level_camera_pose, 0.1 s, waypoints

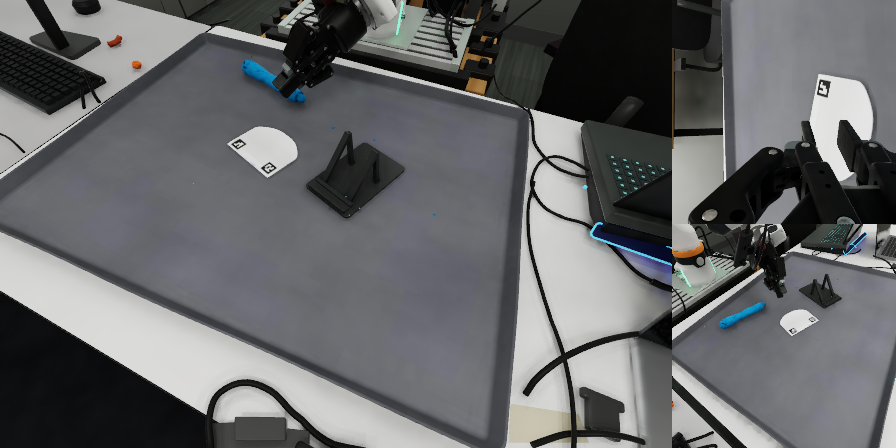R -84 325 510, -71 51 -48, 27 83 48, 26. Camera 414, 2 83 56, 100 -2 0
R479581378429551452527583548026

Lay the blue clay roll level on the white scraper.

R477573387426558465527572564025
